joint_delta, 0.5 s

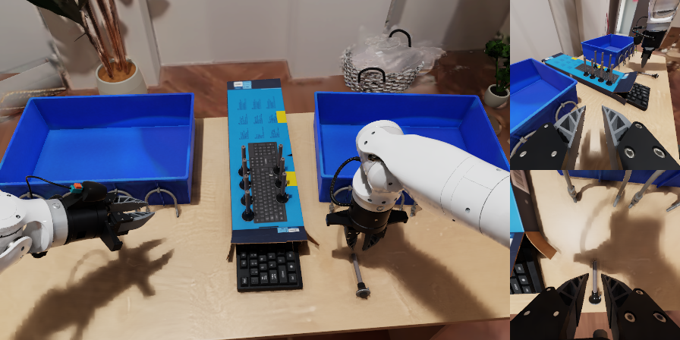R joints -3 -56 -25 -66 158 56 -51, 468 -214 53, -10 0 -99, 4 -100 0, 23. L joints 35 -20 -13 -90 -62 7 -30, 500 200 150, 50 -69 -52, -81 -59 0, 22. Camera 81 -5 796, 62 0 -78, 0 -100 0

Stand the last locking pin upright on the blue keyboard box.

R469487504528453500540500 L500500500500500500500501
